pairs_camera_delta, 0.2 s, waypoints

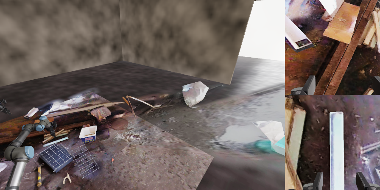R -1171 541 1912, 18 83 52, 53 36 -76, 55. L -1667 226 1804, 32 62 71, 74 31 -60, 87. Camera 1436, 0 -90 -44

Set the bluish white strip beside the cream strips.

R: position x=+0 y=-18 z=-8 rotation rx=+0.2 ry=+0.0 rz=+0.0 grip=+1
